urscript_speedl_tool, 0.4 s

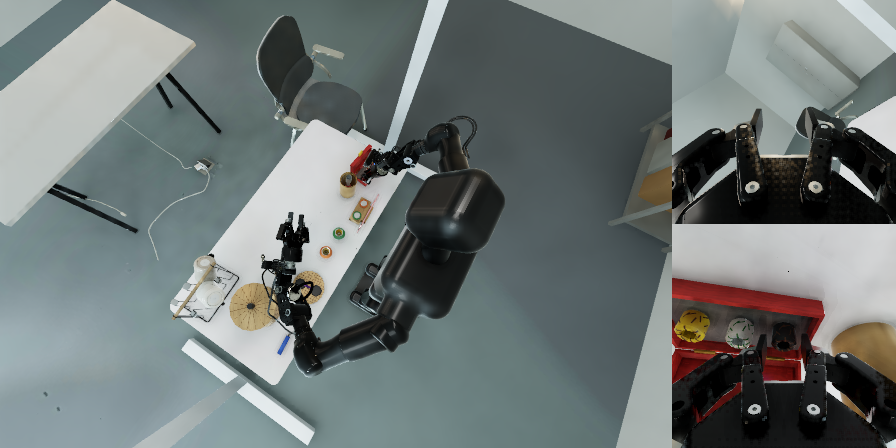R 148 1259 653, -41 88 23, -49 1 -87, 39. L -141 919 316, 10 -20 98, 62 78 10, 48. Camera 1297, 0 95 30, 100 0 0

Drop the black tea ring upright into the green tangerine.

speedl(in_tool([0.000, 0.000, 0.007, 0.00, 0.00, -0.01]), a=5) # right
rq_move(167) # right
speedl(in_tool([0.000, 0.000, 0.000, 0.00, 0.00, 0.00]), a=5) # left
rq_move(115) # left
